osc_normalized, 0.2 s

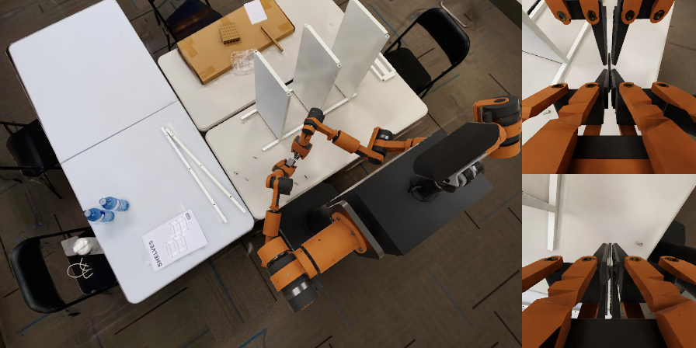R 352 6 152, 0 0 -100, -94 -35 0, 6. L 340 41 150, 20 -59 -79, -94 -34 1, 3. Camera 106 378 1400, 21 -13 -97, -54 -84 0

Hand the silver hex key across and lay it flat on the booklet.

[0.002, -0.003, 0.000, -0.001, -0.001, 0.000, 0.55, 0.000, 0.000, 0.000, 0.000, 0.000, 0.000, 1.00]
